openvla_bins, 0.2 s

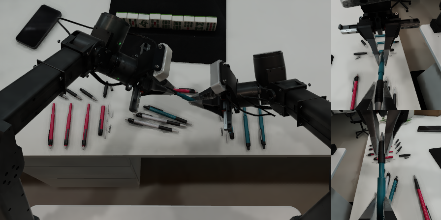R 74 -23 793, -94 10 32, 8 -87 49, 11. L 5 -48 759, 82 34 47, -13 90 -42, 10. Camera 850, 0 -37 -93

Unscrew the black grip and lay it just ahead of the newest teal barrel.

128 128 128 128 128 128 0 118 124 123 128 127 128 0
